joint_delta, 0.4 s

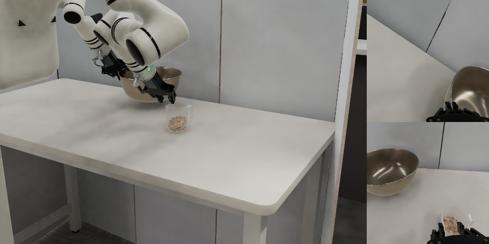R joints 14 107 -139 -107 -14 69 63, 395 -151 102, 72 4 -70, 9 -99 4, 32. L joints -53 -110 126 62 -11 -60 -99, 542 132 104, 67 5 -74, 43 -84 33, 7. Camera -605 -820 441, 81 49 -32, 52 -85 0

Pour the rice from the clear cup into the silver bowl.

R531533511594481458521500 L500500500500500500500493
